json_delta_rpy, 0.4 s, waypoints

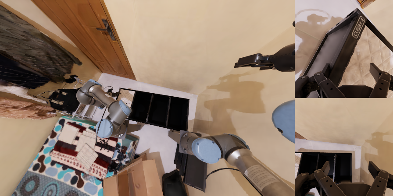R 374 -362 1275, 49 1 -87, -1 -100 -1, 88. L 473 677 318, 38 -33 -86, 41 -78 48, 88. Camera 71 -20 1598, 31 15 -94, 18 -98 -10

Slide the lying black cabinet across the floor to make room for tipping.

{"left": {"position": {"x": 5.1, "y": -9.0, "z": -1.1}, "rotation": {"roll": -0.4, "pitch": 0.0, "yaw": -0.1}}}
